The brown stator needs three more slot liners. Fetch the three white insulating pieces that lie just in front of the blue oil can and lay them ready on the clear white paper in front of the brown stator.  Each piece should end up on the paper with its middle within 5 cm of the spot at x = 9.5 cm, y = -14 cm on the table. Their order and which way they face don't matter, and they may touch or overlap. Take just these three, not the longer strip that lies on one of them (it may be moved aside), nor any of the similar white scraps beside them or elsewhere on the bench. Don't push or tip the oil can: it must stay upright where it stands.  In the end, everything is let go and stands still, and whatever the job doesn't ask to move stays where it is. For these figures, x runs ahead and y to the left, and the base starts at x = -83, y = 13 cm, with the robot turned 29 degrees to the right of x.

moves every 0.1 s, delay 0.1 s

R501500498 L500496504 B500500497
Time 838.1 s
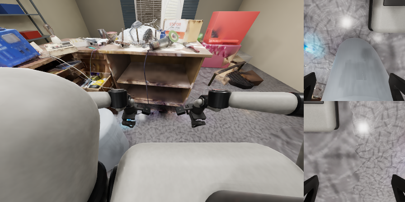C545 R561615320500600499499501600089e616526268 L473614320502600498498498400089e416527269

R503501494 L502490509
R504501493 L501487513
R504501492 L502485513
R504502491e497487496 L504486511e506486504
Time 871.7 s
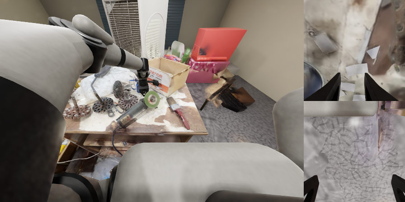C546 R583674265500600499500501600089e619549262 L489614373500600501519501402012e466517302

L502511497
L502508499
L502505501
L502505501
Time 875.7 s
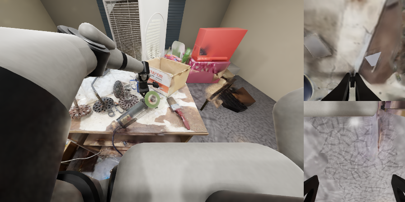C546 R583674265500600499500501600089e619549262 L489618372499600500522500402005e466520303

hold
hold
hold
L500493499
L500485499
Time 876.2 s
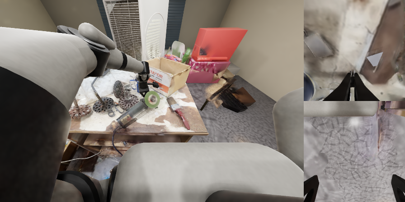C546 R583674265500600499500501600089e619549262 L489618372499600501522501402005e466518302

L498468496500504500500
L495453494500507500500
L495465497501505501500
L496485501
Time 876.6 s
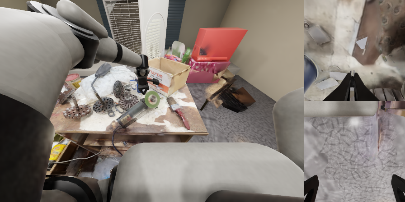C546 R583674265500600499500501600089e619549262 L488605371499600502516502401005e464512299

hold
L501501498
hold
hold
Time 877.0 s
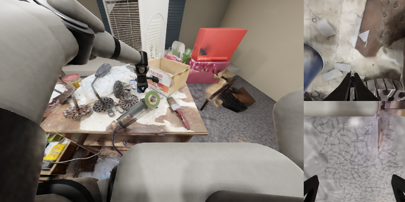C546 R583674265500600499500501600089e619549262 L487605371499600502516502401005e463510298

L494498498
L487495497
L479491495
L473486497
L469483496500501499500
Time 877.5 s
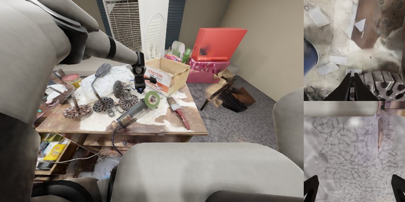C546 R583674265500600499500501600089e619549262 L481604369499600501515501401005e460508295

L466483495
L464484493
L465484492501501500500
L467485490
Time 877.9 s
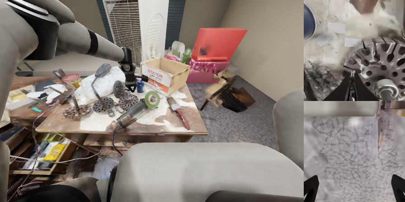C546 R583674265500600499500501600089e619549262 L468599365499600500514500401005e453504289

L467485489500502500500
L467487486
L468488484500502500500e479493477
L470489481e478494475
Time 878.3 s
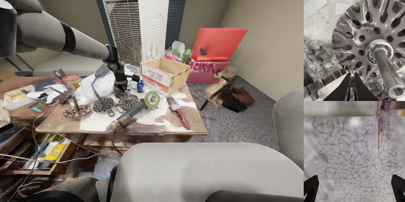C546 R583674265500600499500501600089e619549262 L455596359498600499510499401005e447501282

L471490480501501499500
L472492478501502499500
L472494477
L474496476500501499500
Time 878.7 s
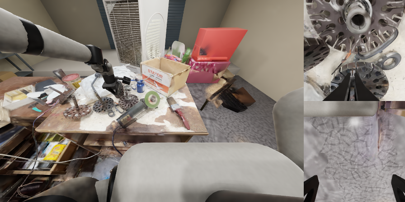C546 R583674265500600499500501600089e619549262 L443594350499600499508499400005e440500272

L475497476501502499500
L476499475
L476501475501502500500
L476503477e482506473
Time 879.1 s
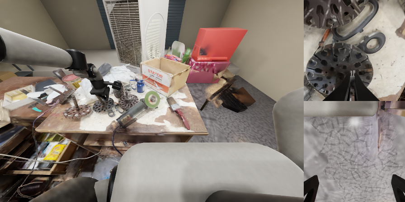C546 R583674265500600499500501600089e619549262 L434596339500600497505497400005e434499262

L476505478501502500500e481509473
L475511476
L475517473499500499500
L477517478500501499500
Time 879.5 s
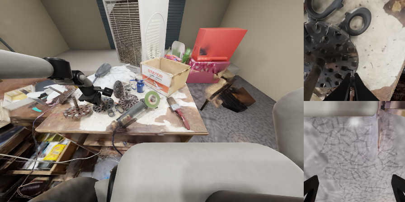C546 R583674265500600499500501600089e619549262 L424600330499600498503498400005e429502254

L478517481
L479520483500501499500e488512490
L479519486e488512492
L487515488
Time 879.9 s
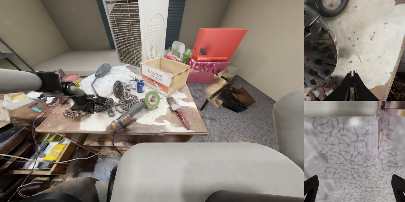C546 R583674265500600499500501600089e619549262 L416606324499600499501499400005e426505251

L492515490499501499500
L492511496
L491511496
L495507498
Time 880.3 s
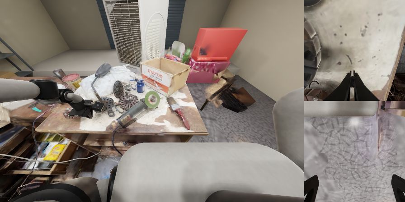C546 R583674265500600499500501600089e619549262 L414612321500600498500498400005e424507251

L496506498
L496505499e496504497
L496505498e495505497
L497505496
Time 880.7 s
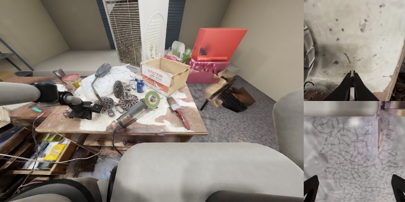C546 R583674265500600499500501600089e619549262 L412614321500600499499499400005e423508251

L497505496
L497503499501501501500
L497503500
L497504499
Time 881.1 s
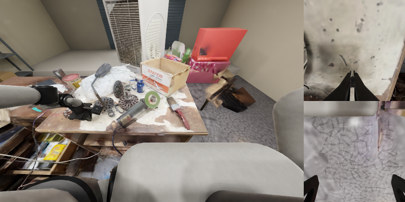C546 R583674265500600499500501600089e619549262 L411616319500600499499499400005e423509251

L498502499500499500534
L499500500500500500534
L499499500500500500522
hold
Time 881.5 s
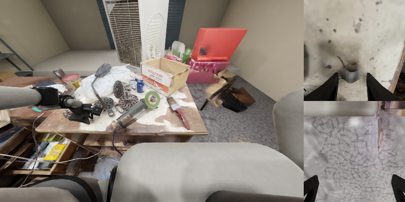C546 R583674265500600499500501600089e619549262 L411617319500600498499498400037e423510251

hold
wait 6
L503494502
L507488503
L511481505
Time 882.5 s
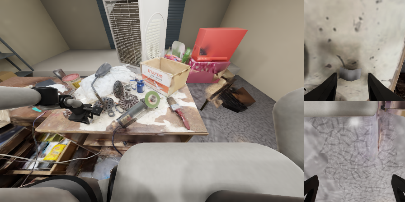C546 R583674265500600499500501600089e619549262 L411616319500600498498498400037e423509250

L515476507501500499500
L518474510501500498500
L521473512
L524475516501500498494
